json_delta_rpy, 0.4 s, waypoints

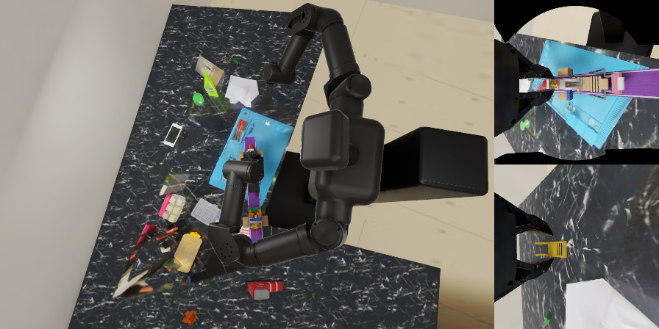R 272 -568 20, 0 -55 -83, 100 0 1, 59. L 280 -48 127, 10 -37 -92, 96 27 -1, 28. Camera 245 211 1259, 4 -19 -98, -98 -21 0

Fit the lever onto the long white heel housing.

{"right": {"position": {"x": -0.1, "y": -0.3, "z": -0.9}, "rotation": {"roll": 0.1, "pitch": 0.1, "yaw": 0.1}, "grip": 0.50}, "left": {"position": {"x": -0.1, "y": -0.1, "z": 0.0}, "rotation": {"roll": 0.0, "pitch": -0.1, "yaw": 0.0}}}
